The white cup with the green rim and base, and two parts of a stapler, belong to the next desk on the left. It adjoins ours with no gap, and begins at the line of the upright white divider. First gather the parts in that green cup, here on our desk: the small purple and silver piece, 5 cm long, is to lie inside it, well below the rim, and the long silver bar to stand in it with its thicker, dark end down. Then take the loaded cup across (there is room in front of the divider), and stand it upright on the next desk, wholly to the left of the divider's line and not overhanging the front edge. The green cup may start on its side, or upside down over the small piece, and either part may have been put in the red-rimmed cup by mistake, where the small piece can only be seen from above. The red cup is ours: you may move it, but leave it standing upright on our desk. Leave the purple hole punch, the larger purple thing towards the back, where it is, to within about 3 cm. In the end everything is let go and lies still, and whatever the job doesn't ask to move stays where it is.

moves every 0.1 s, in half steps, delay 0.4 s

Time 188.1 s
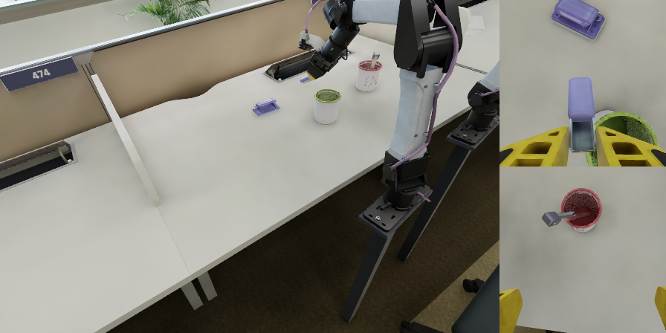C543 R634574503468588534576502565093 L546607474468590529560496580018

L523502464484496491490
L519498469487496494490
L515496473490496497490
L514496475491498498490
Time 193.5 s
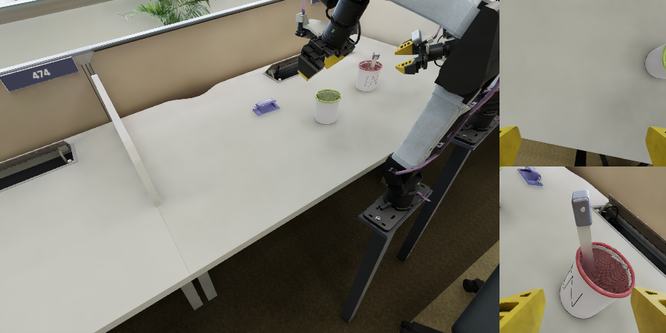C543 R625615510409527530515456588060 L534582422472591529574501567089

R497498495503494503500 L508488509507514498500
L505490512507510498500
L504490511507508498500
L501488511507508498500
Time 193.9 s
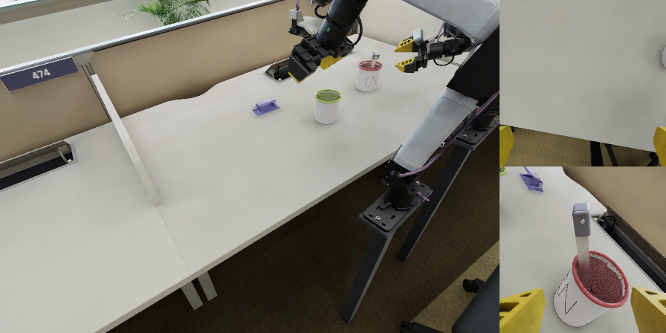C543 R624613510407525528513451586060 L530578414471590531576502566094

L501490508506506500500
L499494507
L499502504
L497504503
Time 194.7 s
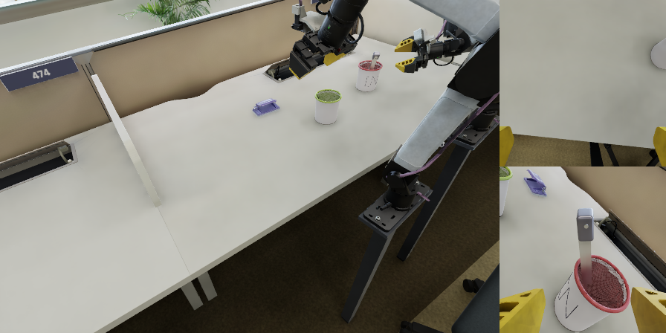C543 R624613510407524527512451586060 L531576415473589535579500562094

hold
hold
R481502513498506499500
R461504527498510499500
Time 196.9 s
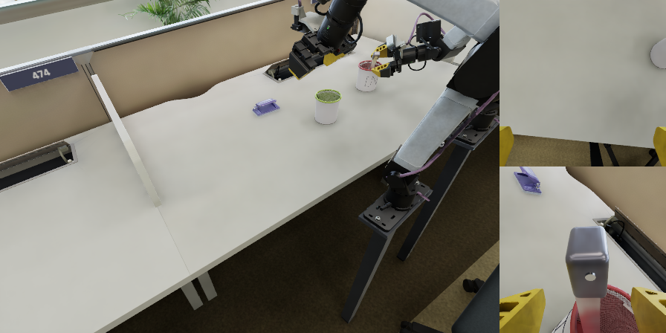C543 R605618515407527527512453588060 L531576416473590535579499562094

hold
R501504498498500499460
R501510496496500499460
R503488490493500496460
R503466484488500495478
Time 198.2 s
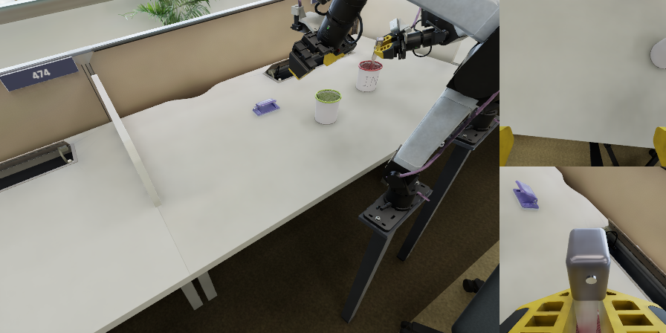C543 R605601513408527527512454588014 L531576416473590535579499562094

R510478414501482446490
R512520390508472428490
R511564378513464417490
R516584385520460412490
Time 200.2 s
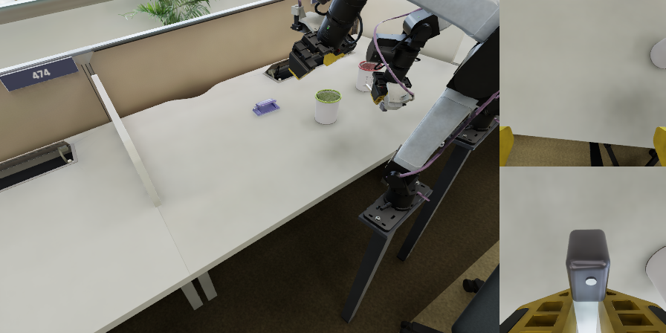C543 R594631454491597521401492495014 L531576416473590535579499562094

R525568505505492488490
R533568504503494484490
R531548503505494485490
R527526505503494487490
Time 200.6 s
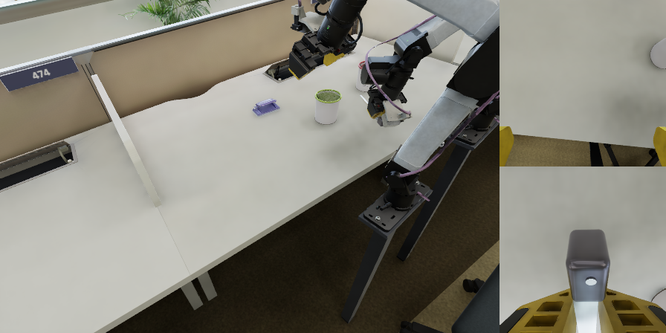C543 R594640452492597525401495488014 L531576416473590535579499562094

R523512504503494490490
R526508504503494490490
R530508505503494487490
R532508506503494487490
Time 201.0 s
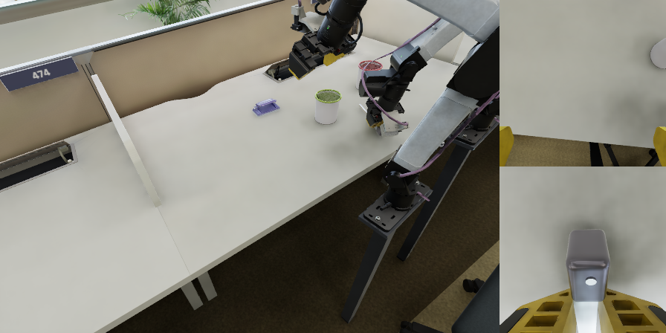C543 R595648452494597525401497488014 L531576416473590535579499562094

R530508505502496488490
R524506502501498490490
R516502503501500493490
R507498501
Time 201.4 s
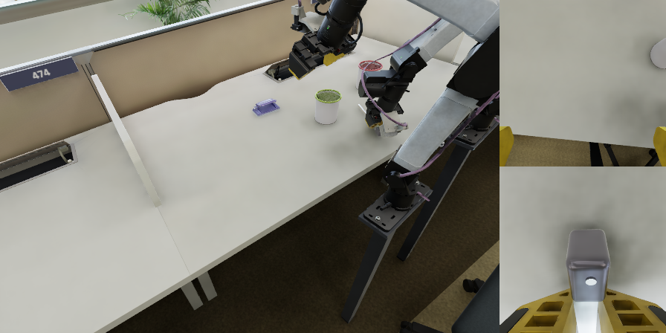C543 R595648452494597526401497487014 L531576416473590535579499562094

R504498501
hold
hold
hold
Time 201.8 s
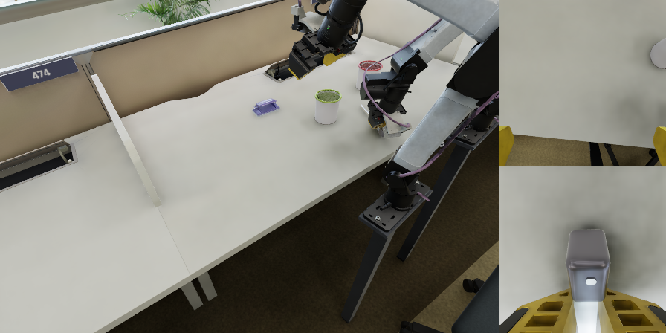C543 R598649453498596526401502485014 L531576416473590535579499562094

hold
hold
hold
hold
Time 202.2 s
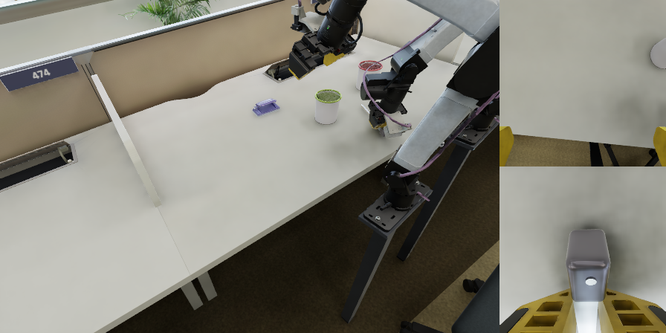C543 R598649453499596526401503485014 L531576416473590535579499562094

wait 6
R503500500498500499532
R508500499498500496532
R520472496499500492524
R526442491499502489500
R522396487498508496500
R519366484497514500500
R529372506491546516507
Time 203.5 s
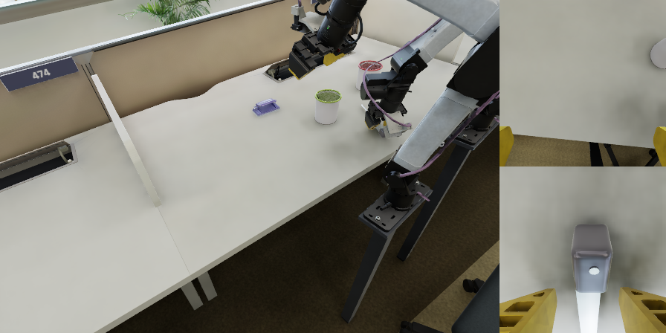C543 R599649453500596526401504485044 L531576416473590535579499562094

R546392529484578525507
R568418553478600529510 L497500500
R568426565476610532506 L497500500500498500500
R559428561476608535509 L513514519500500497489
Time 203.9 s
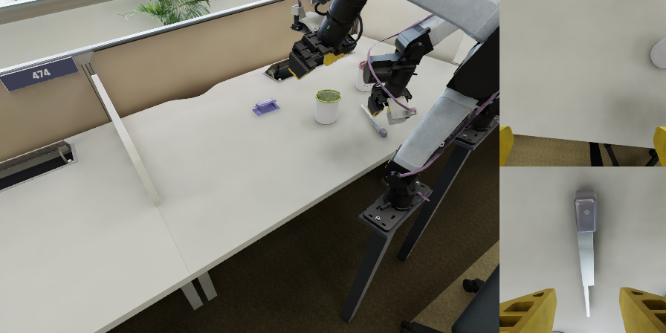C543 R597629452496597526400498492047 L531576416473590535579499562094

R553428555475608539506 L530528536498502493489
R546424555476608540510 L557552562493508489471
R544424556475608542507 L579570580490514484477
R540424558474608543509 L591582588487516484488
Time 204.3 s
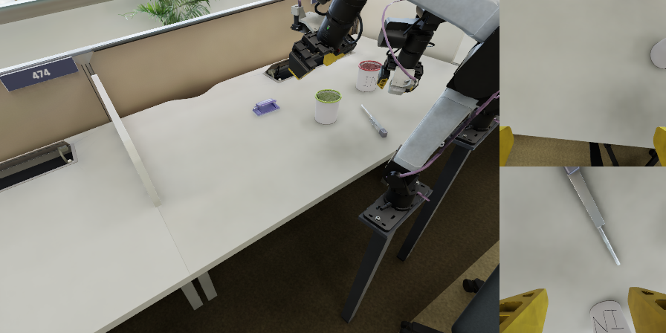C543 R607615464491597521412482545059 L531576416473590535578499562090

R542424559475608545506 L590586592485514484500
R539424559475608545510 L591588593483516486500
R538422561477608546507 L590588592482516487500
R536422562477608546509 L592588589481516489500
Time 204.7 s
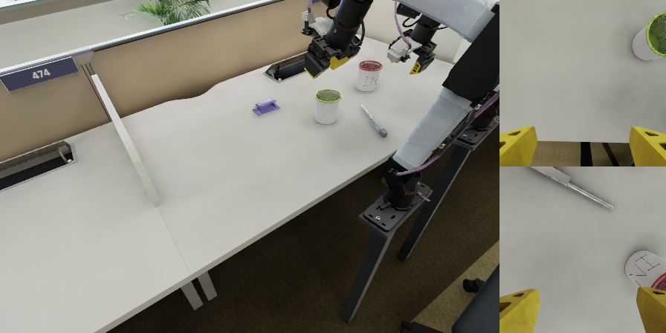C543 R616602476482596520456474586071 L544585427484593534585496553062

R538420564477608549506 L595588586479516490500
R533426563480602546509 L596590584478518495500
R529432564479598543506 L595586583477518496500
R520448557483576535506 L592576586479520500500
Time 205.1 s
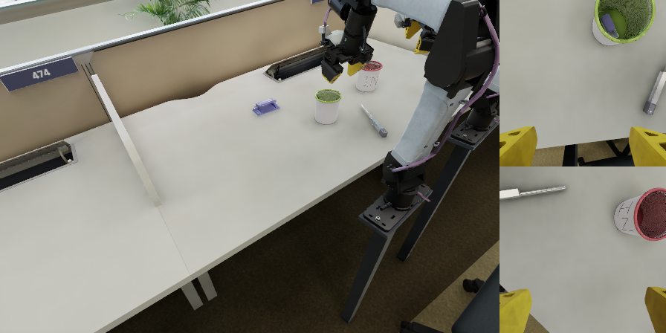C543 R625590488475594524516480597082 L560598443495597525591493542062

R514456551488558529500 L591574585479520500500
R502476531493534520500 L589572578479520503500
R494488519497518513500 L586572568476520503500
R489498509498508509500 L571560552480516504500
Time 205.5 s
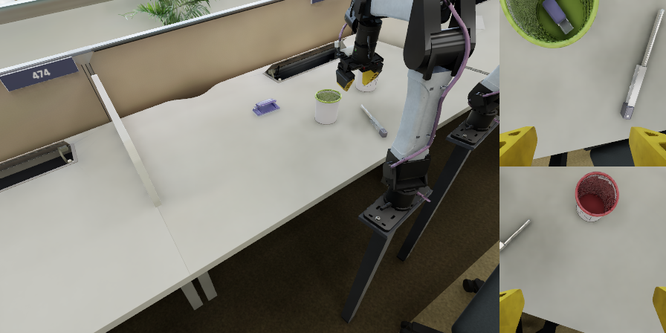C543 R633577499471590532565494576092 L576614457502599512595495531062

R489498509500504506500 L557548538482514506500
R488498511502502507500 L531528510485508505500
R487498512503500505500 L512514492488504505500
R487498512503500505500 L501508477488500505500
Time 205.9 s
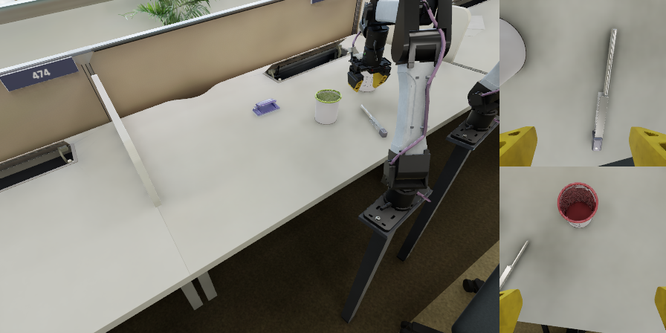C543 R635575501471589534576500566093 L591625473503600505598496519062

R490498512 L499506476489500504500
R492498509 L500506479489500504500
R496498505 L500506479489502504500
L500506482492502504500
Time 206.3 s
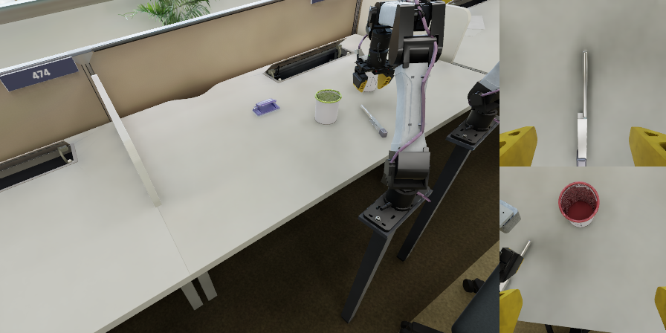C543 R635575502470589534576501565093 L595628477503600503599497516062

L502506488495502503500
L504506493
L504506495
L501506496
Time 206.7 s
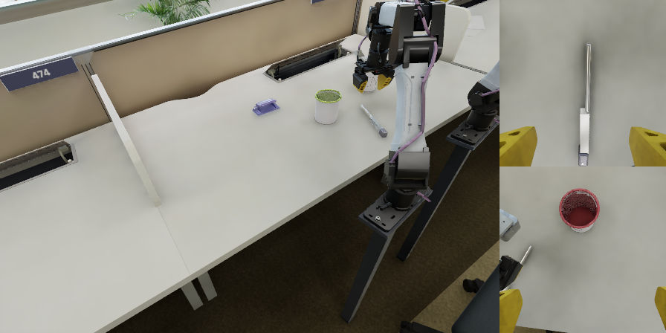C543 R634574503468588535576502565093 L594628475501600500599499517062

L500504497
L500504497
L498504499
L498504499
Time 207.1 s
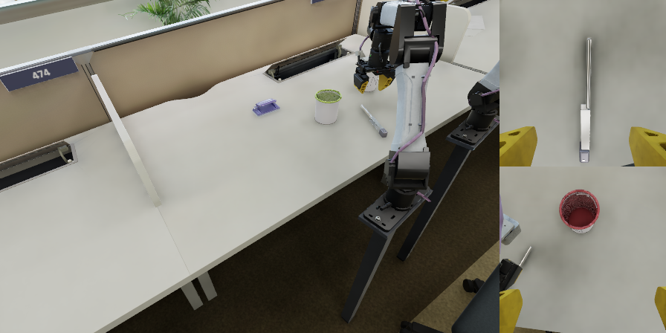C543 R634574503468588535576502565093 L595628475501600499599500516062

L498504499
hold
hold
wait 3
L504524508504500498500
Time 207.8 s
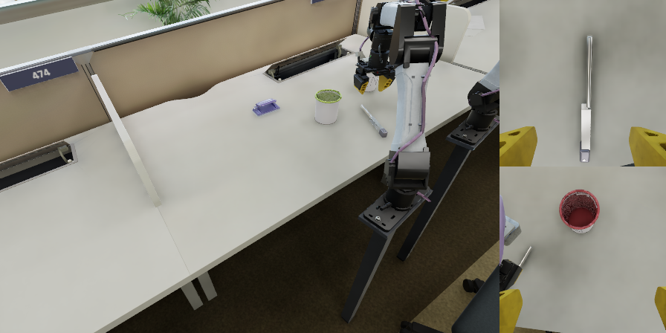C543 R634574503468588535576502565093 L595629474500600498599500516062

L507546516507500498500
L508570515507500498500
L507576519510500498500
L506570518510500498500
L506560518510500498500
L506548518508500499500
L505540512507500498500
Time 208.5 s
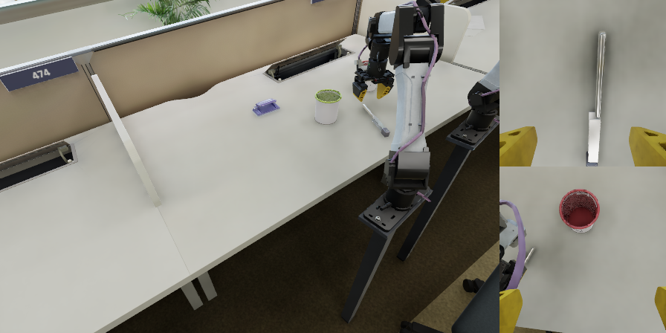C543 R634574503468588535576502565093 L595639473500600496599500516062

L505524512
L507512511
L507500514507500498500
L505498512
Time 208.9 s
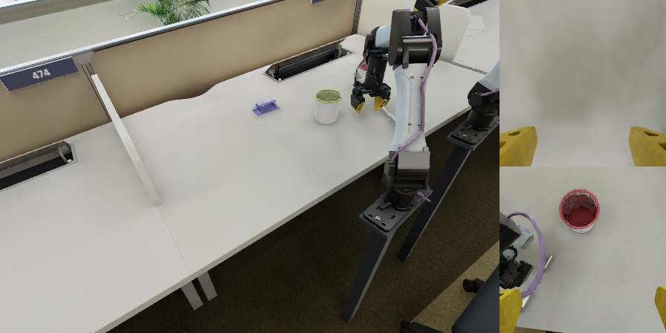C543 R634574503468588535576502565093 L594649472500600496599500516062

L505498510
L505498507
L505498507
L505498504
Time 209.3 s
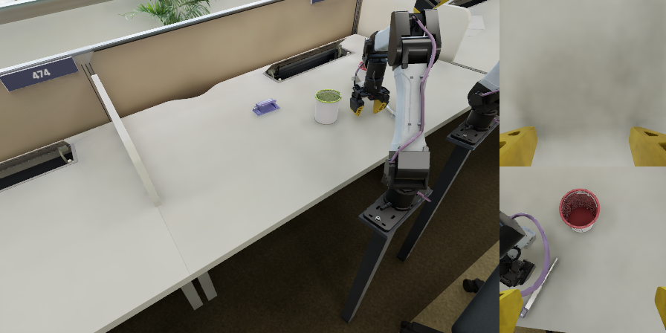C543 R634574503469588535576502565093 L595650473500600497599500516062

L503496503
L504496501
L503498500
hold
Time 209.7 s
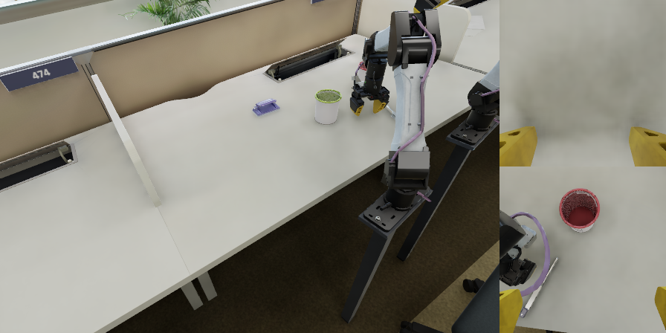C543 R634574503469588535576502565093 L595651473500600498599500516062

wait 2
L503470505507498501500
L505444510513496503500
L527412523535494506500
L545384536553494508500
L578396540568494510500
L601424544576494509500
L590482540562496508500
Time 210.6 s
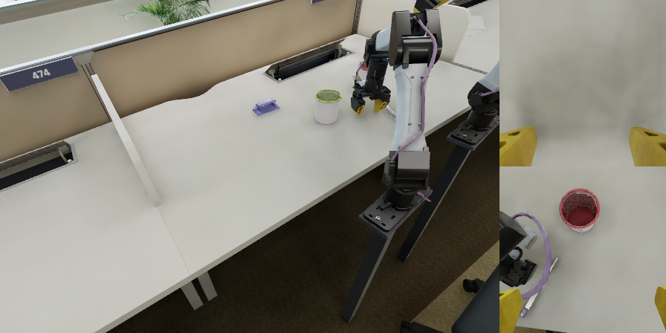C543 R634574503469588535576502565093 L597648474500600501599500517062

L567520541549496507500
L529534549534494503500
L497542553523492504500
L485548545513494503500
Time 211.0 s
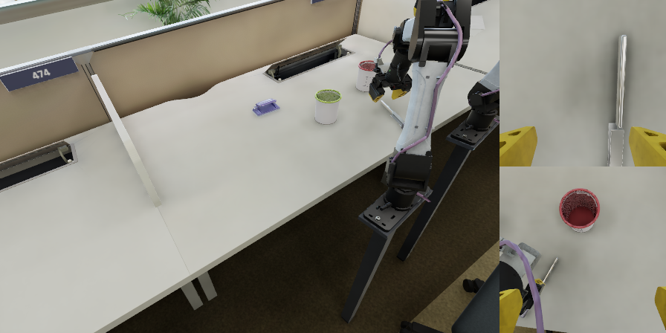C543 R634574503469588535576502565093 L614639474497596528599499513062

L480554533506494505500
L479534524506494505500
L482514521506496505500
L483500520507496504500
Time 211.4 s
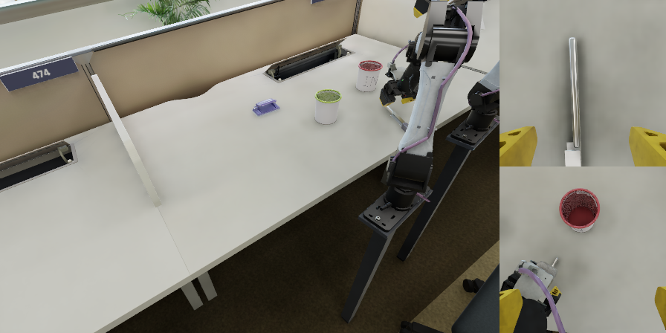C543 R634574503469588535576502565093 L619646478497593538599498513062

L483498520507496504500
L483498517506496505500
L481498516506496505500
L484500513505498504500
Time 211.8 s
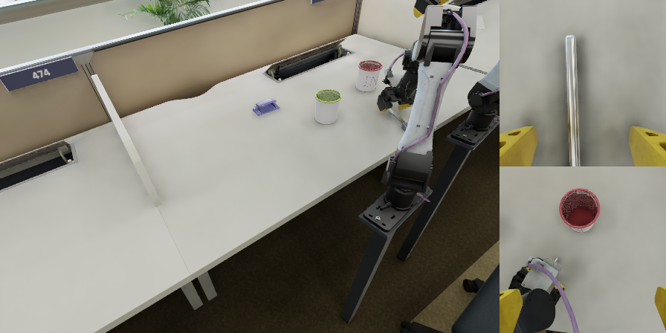C543 R634574503469588535576502565093 L618650478496593537599499513061

L489500509
L496502505
hold
hold
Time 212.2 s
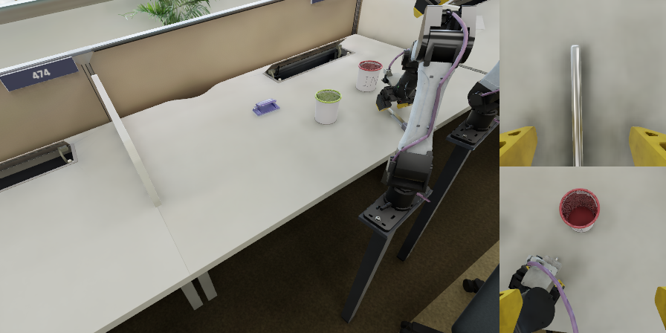C543 R634574503469588535576502565093 L617650480495592539599499515061

hold
hold
hold
L501500496499500502460
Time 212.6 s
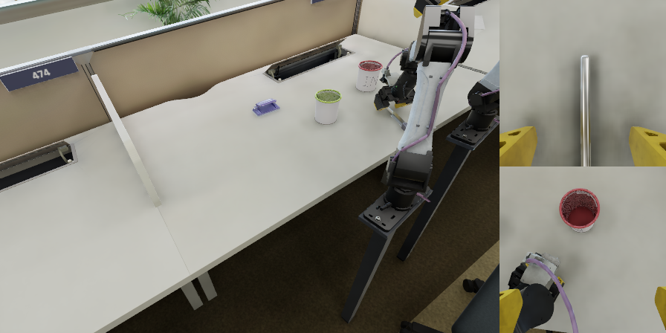C543 R634574503469588535576502565093 L616650481494592540599500515061

L499502492496500502460
L498472493497502500460
L498442493499502502478
L485396493513508498488
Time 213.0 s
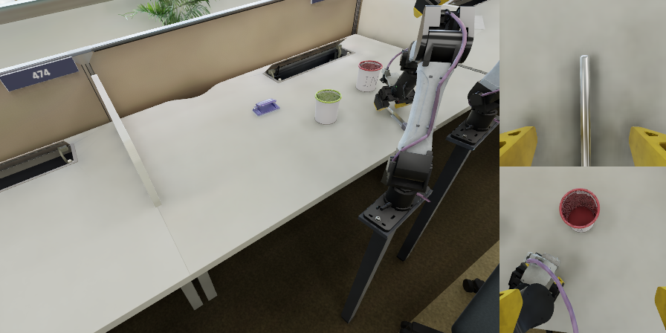C543 R634574503469588535576502565093 L616650481494592540599500515042

L474352494528516495488
L449320488550524490488
L432316481563532488490
L422328486571538487490
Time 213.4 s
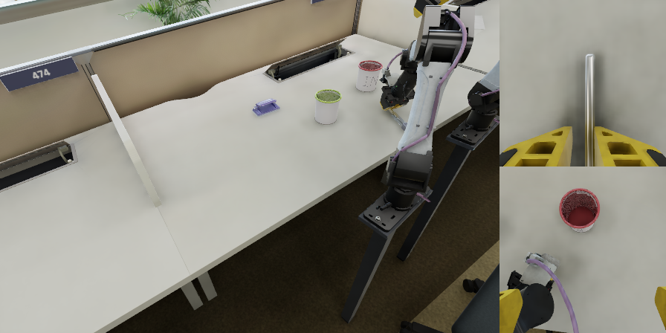C543 R634574503469588535576502565093 L615649479493592538599502513014

L426332500580544486490
L432328521587550487490
L434320531594554488490
L436318545597554491490
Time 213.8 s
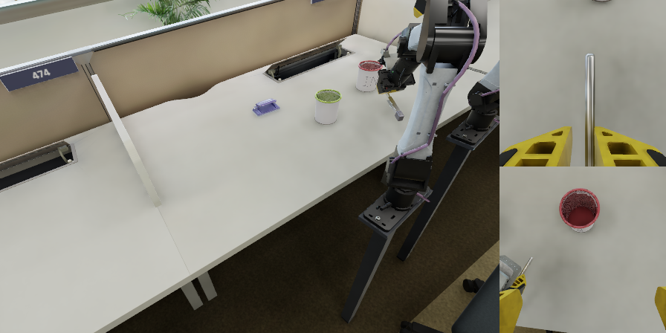C543 R634574503469588535576502565093 L602625474500581559600497504014

L434320549599554492490
L438338560593552495490
L439360569586548497490
L453398568565540498490
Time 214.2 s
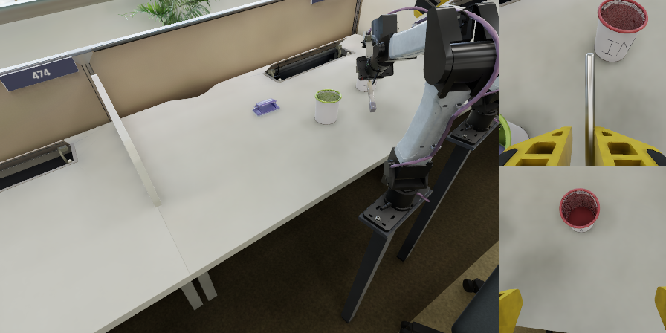C543 R634574503469588535576502565093 L583606477513555583599492489014

L461410561552530500490
L491410535541524504490
L508418515533520504490
L518430500524516502490
